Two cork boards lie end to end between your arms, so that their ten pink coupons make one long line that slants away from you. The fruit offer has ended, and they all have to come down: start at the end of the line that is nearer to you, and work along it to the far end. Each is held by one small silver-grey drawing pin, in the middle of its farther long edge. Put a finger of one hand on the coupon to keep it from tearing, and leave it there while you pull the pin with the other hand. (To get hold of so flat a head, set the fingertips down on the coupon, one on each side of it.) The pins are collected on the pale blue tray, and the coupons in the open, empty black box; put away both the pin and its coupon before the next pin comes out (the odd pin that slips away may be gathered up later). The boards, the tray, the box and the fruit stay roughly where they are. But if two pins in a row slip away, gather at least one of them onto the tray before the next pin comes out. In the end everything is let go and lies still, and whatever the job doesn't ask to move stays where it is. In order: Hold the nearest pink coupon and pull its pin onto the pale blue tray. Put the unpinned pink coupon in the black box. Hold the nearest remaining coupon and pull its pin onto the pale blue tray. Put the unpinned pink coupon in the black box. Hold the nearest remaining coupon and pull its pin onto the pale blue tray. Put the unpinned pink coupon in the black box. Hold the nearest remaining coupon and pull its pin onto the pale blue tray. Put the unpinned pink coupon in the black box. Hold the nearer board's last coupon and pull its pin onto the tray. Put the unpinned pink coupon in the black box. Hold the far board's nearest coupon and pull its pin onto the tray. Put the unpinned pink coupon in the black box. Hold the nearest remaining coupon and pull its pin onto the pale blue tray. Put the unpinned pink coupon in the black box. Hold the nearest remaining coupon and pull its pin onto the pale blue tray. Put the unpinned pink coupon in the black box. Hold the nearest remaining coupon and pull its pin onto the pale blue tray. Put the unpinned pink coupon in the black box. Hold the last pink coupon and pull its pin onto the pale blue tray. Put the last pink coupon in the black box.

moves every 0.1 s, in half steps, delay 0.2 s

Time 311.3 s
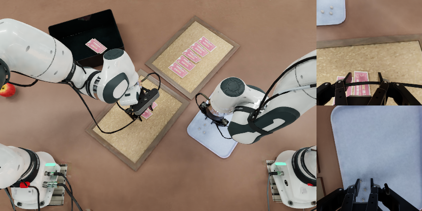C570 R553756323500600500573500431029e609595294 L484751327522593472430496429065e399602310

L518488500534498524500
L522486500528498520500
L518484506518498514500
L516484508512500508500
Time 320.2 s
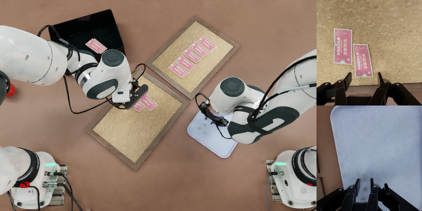C570 R553756323500600500573500432029e609595295 L461756348500600498435499424065e401600303

L508516510
L510510512
L510508514506498500500
L510508514506498500500
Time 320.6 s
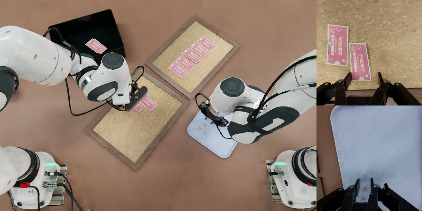C570 R553756323500600500573500432029e609595295 L460759347500600497436498423065e403601305

L510510512
L508510510
L508508510
L508506510
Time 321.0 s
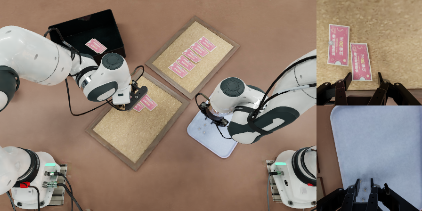C570 R553756323500600500573500432029e609595295 L460759347501600498436499423065e403602305

L508506510
L508504508
L506504506
L504502504500500502460
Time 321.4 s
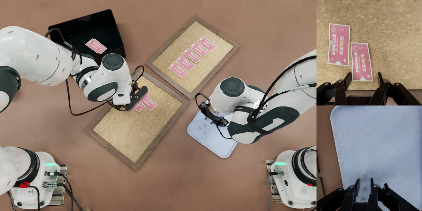C570 R553756323500600500573500432029e609595295 L461760348500600499436500423065e404602305

L502500504500500502460
L500500500500500500460
L500500500500500500460
L500500500500500500460
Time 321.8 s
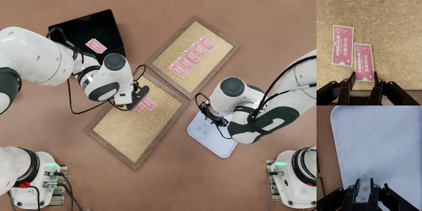C570 R553756323500600500573500432029e609595295 L462759349501600500436501423047e404602305

L500500500500500500460
L500492500
L498486500
R494482500 L498474498
R490464502 L498462498
R462448514 L492438504
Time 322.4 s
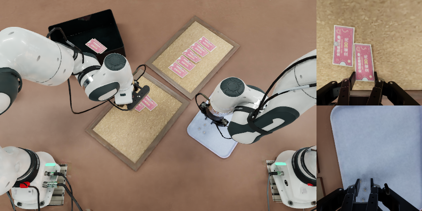C570 R553756323500600500573500431029e609595295 L462759349501600500436501423047e404602305

R436434530 L488416510
R410438542502502496500 L462388546
R394452548 L436370578
R386470548 L406372608
